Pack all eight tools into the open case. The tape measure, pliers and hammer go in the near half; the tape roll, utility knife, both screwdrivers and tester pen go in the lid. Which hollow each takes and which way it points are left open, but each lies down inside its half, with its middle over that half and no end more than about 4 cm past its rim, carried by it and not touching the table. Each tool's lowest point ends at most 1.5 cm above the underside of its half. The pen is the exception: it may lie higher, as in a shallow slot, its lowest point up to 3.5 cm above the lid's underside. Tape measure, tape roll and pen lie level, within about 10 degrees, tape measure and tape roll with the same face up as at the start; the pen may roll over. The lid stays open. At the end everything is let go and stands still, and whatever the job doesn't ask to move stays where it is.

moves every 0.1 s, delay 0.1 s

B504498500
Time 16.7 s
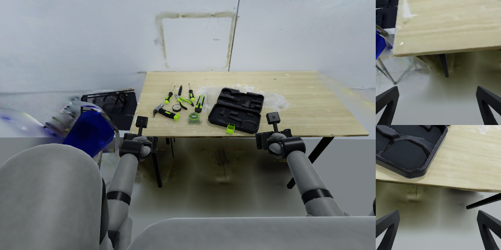C545 R584657382513567573598481499089e572602266 L446659383491569572598517495089e453602267

R501502498 L500502498 B509495501
R501503498 L500503498 B513493501
R501502499 L500503498 B516491500
R501502498 L501502499 B517490501
R501502499 L501502499 B517490501
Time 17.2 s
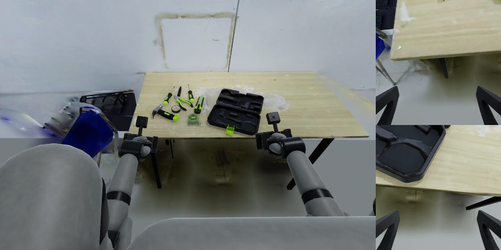C546 R584654385513567573598481500089e572600269 L445657385491569572598517496089e453600269

R501502499 B517490501
B517490501
B517490501
B517490501
B517490501
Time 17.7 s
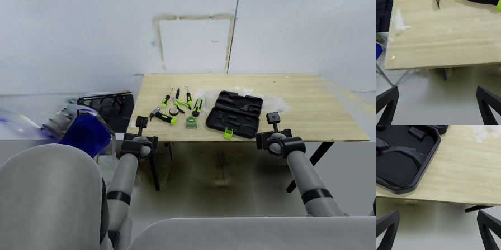C546 R586658385512567573598481502089e577604268 L448661381490569571599517498089e458604266

B517490501
B517490501
B517490501
B517490501
B517490501
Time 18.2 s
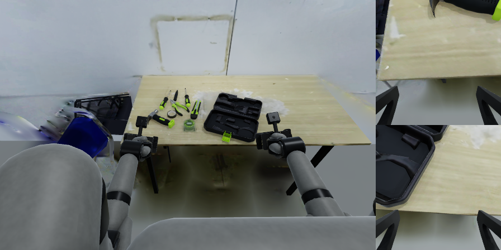C546 R586659383512567573598481501089e575604266 L447662381490569572599517497089e456605266

B517490501
B517489501
B517489501
B517490501
B517490501
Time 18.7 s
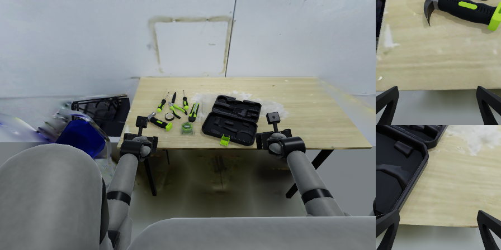C547 R585660382513567573598481501089e573606265 L446663380491569572598517497089e454606265

B517490501
B517490501
B517490501
B517490501
B517490501
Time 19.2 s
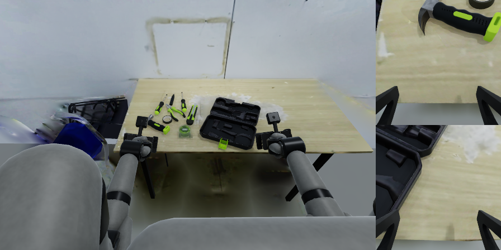C546 R590658383513567573598481501089e578604267 L451661382491569572598517497089e459604266

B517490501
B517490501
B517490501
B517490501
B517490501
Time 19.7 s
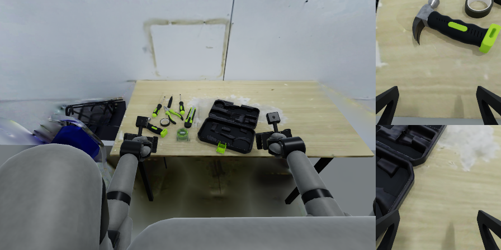C546 R584660385512567573598481501089e573606269 L446663383490569572599517497089e454606268

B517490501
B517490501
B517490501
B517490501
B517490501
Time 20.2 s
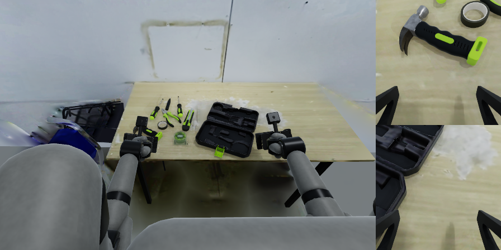C546 R585658386512567573598481501089e575604269 L447661384490569572599517497089e456604268

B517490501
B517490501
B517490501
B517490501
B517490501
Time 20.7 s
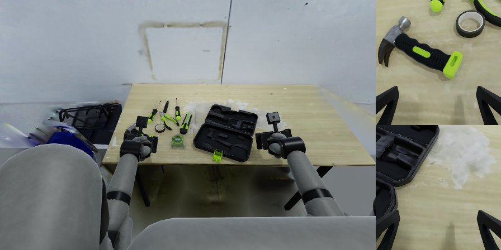C546 R586657383513567573598481500089e574603267 L447660382491569572598517496089e455603267

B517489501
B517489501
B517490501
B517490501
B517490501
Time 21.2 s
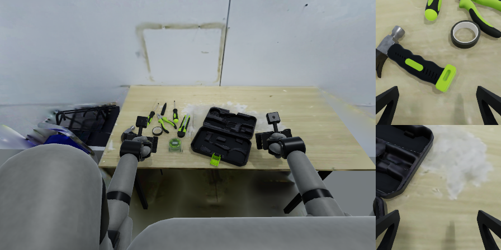C546 R585658384513567573598481500089e574603268 L447660383491569572598517496089e455603268

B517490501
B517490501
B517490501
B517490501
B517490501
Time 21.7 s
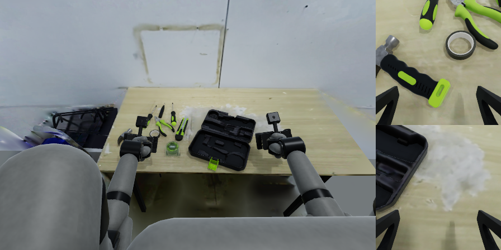C546 R587659383512567573598481501089e577605266 L448662380490569572599517497089e458605265

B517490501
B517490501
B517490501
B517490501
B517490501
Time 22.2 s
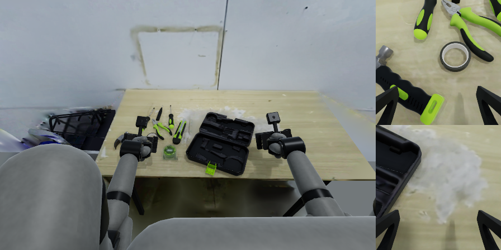C546 R586659385512567573598481501089e575604269 L447661384490569572598517497089e456604268

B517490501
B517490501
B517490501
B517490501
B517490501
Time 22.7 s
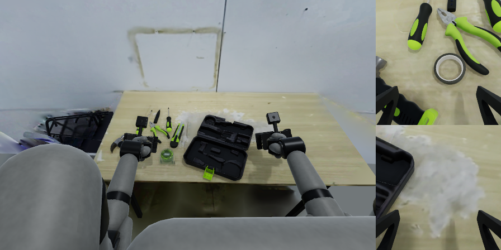C546 R585658383513567573598481501089e574604266 L447661382491569572598517497089e455604266

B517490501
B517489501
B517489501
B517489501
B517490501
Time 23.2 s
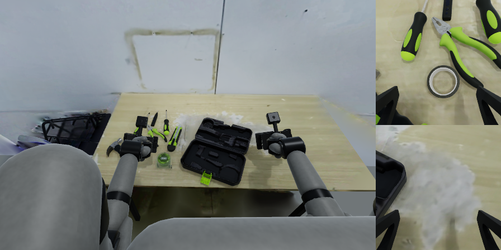C546 R586658383512567573598481501089e575604266 L447661381490569572599517497089e456604266

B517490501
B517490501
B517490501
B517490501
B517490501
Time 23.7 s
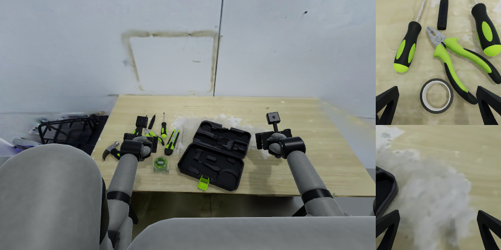C546 R586661383513567573598481501089e575606266 L448663382491569572598517497089e456606266

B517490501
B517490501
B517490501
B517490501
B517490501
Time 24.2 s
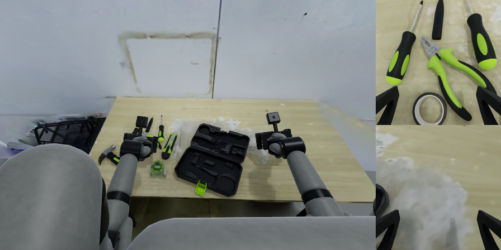C546 R586659384512567573598481501089e575604267 L447661382490569572599517497089e456604267

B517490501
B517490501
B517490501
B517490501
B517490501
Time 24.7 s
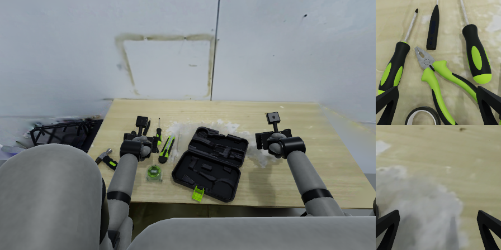C547 R589660385511567573598481502089e579606268 L450663381489569571599517498089e460606266

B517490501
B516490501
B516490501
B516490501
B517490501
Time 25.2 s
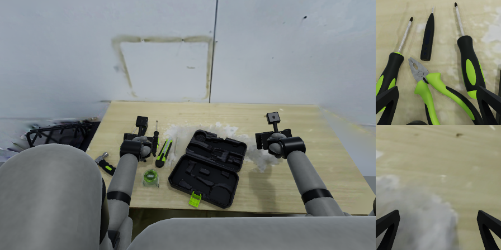C546 R586659384513567573598481501089e574604267 L447662382490569572598517497089e455605267

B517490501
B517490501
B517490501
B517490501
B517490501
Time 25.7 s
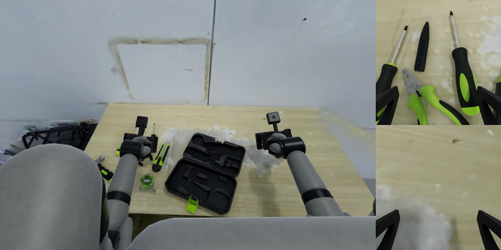C546 R585662382512567573598481502089e576607265 L447665379490569571599517498089e457607263

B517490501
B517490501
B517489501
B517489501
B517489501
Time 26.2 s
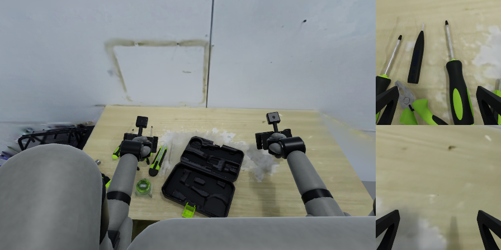C546 R583658383513567573598481500089e571604266 L444661382491569572598517496089e452604266

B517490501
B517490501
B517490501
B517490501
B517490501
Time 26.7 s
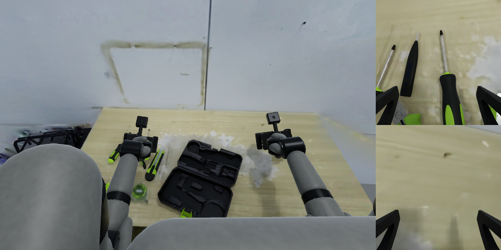C546 R583657384511567573598481502089e573602268 L444659381489569571599517498089e454602265

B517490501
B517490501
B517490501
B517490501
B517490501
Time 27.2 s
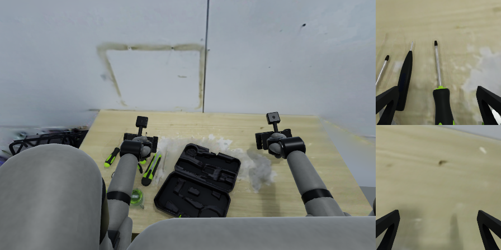C546 R584657384512567573598481501089e573602268 L445660382490569572599517497089e454603267

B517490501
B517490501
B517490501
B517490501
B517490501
